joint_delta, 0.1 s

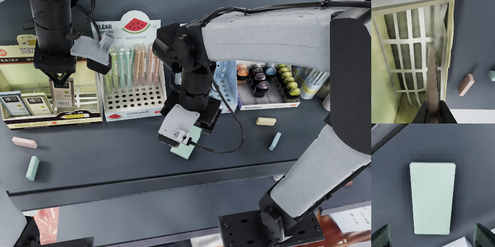R joints 30 92 60 -59 -1 -115, 231 -94 62, -1 0 -100, 56 83 0, 68. L joints -16 106 94 -79 -12 73, 334 170 140, 3 20 -98, -100 -1 -3, 9. Camera -91 15 554, 55 -17 -82, -18 -98 9

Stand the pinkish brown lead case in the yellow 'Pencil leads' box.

R494519445587498510501 L502506503498500503491
